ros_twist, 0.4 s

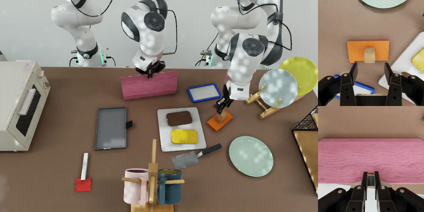R 339 -40 155, -24 -4 -97, 17 -99 -1, 13. L 492 287 106, -1 -2 -100, 63 -78 0, 54. Camera 1059 -28 894, -59 3 -81, 2 100 3

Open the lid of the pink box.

right_twist: {linear: {x: 0.039, y: 0.007, z: -0.002}, angular: {x: -0.04, y: 0.31, z: -0.01}}
right_gripper: {position: 0.000}
left_twist: {linear: {x: 0.001, y: 0.000, z: 0.000}, angular: {x: 0.00, y: 0.00, z: 0.00}}
left_gripper: {position: 0.055}
